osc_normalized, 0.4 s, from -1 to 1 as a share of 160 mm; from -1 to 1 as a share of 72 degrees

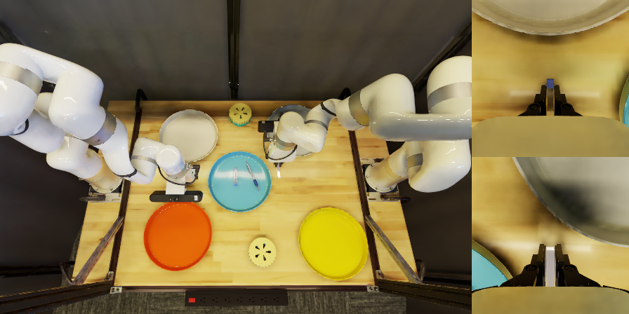R 68 -140 15, -9 0 -100, 3 -100 0, 10. L -10 234 13, 3 0 -100, 0 -100 0, 9. Camera -306 39 1015, 37 -1 -93, 0 -100 0

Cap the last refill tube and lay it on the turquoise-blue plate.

[0.000, 0.000, 0.000, 0.000, 0.000, 0.000, 0.91, 0.001, 0.002, 0.001, 0.000, 0.000, 0.000, 0.93]
